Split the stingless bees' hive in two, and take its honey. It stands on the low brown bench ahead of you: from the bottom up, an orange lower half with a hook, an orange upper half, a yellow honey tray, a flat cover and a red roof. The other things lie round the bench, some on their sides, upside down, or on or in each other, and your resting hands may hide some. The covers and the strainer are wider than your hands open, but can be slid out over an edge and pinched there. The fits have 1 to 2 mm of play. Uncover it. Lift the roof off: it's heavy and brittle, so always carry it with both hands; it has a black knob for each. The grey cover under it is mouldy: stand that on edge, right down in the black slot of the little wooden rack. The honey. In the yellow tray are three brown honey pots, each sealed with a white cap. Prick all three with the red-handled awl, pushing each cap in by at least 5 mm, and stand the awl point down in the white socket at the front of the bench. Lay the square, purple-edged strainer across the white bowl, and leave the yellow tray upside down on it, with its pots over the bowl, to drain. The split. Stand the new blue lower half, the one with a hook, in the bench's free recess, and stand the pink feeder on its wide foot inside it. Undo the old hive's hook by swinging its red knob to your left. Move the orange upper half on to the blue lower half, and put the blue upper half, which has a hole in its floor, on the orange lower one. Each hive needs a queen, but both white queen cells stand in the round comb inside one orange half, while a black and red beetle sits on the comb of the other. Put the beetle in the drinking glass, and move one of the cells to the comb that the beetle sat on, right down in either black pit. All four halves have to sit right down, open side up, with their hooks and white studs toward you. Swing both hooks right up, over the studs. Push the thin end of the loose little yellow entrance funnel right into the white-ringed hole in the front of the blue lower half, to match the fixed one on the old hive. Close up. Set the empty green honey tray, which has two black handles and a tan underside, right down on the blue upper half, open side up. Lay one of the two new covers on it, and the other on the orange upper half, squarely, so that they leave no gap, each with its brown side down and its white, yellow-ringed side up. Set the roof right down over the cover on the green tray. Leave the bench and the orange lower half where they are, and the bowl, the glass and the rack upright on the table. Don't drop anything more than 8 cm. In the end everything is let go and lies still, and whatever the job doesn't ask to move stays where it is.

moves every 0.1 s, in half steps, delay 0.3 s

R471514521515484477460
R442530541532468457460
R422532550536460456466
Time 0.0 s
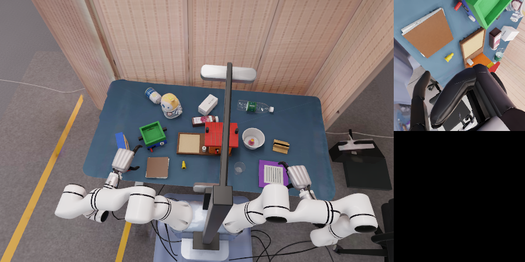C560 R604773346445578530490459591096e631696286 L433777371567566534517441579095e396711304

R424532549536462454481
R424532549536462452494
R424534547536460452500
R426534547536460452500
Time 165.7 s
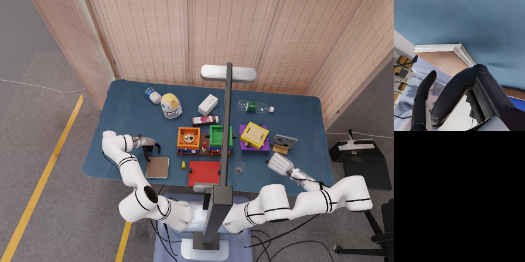C560 R603786365506596526414492550029e631693300 L443815388548563439552536578075e431710355

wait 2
L499510484
L501518468498500498500
L498514456
L498506454
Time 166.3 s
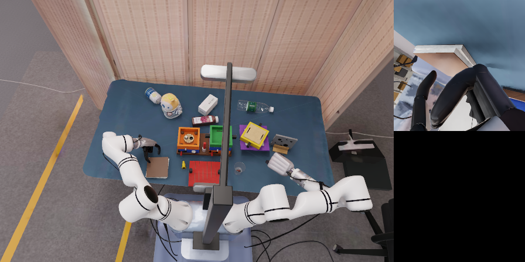C560 R603786365506596526414492550029e631693300 L444816387548563439552535578075e431710355

L498498454
L498498454
L498498454
L496500454
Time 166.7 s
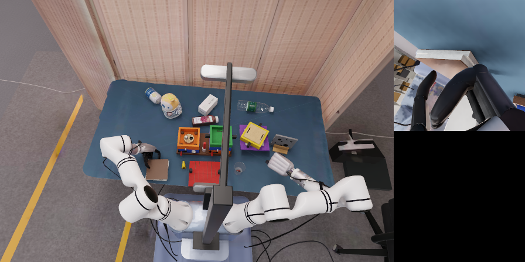C560 R603786365506596526414492550029e631693300 L443818379548562438553536577076e429709354

L497500472
L500490492
L500480504
L500484494
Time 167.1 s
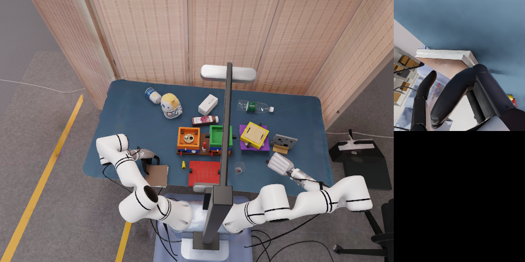C560 R603786365506596526414492550029e631693300 L443818370549562438552536577076e427706354

L497494482
L497498478
L497500488
L498500490
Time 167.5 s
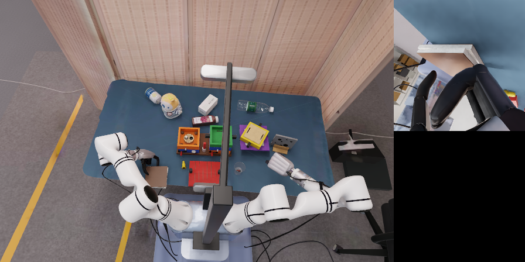C560 R603786365506596526414492550029e631693300 L443815369549562439552536578076e427703354

L497500486
L499498482
L499498484
L500498490
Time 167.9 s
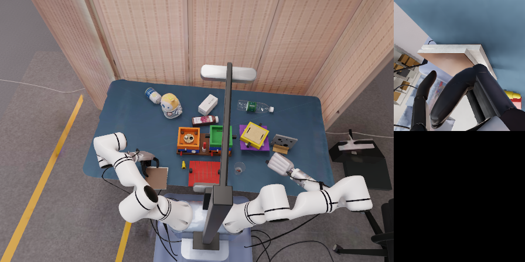C560 R603786365506596526414492550029e631693300 L443816367549562438552536577076e426703353

L500500496
hold
hold
hold
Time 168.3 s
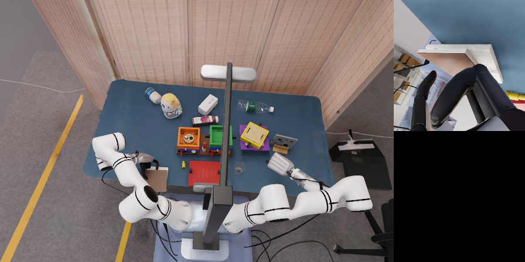C560 R603786365506596526414492550029e631693300 L443815364549562438552536577076e425702353

L501486520
L502472540
L499452530488478491460
L496442504471452481460
L491452474465444480473
L494464456465444478490
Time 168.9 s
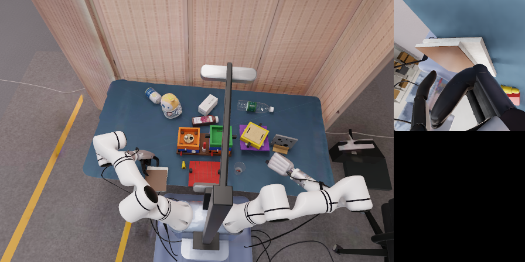C560 R603786365506596526414492550029e631693300 L444811368554559439549537579068e426700353

L495482438463442476500
L495494432463442478500
L497500430463440476500
L499500432463440476500
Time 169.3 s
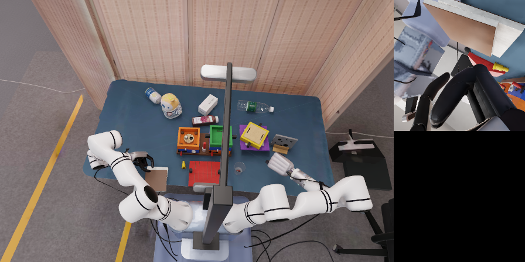C560 R603786365506596526414492550029e631693300 L444802363584533457522552583030e423697351

L501502430461440476500
L503502430461440476500
L501508430463440476500
L501512432463440474500
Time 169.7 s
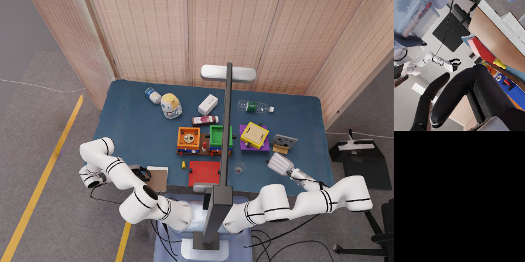C560 R603786365506596526414492550029e631693300 L443802350599509493499571570030e415701345

L502530446463440474500
L502548460463440476500
L505560478463440476500
L505564488463442474500
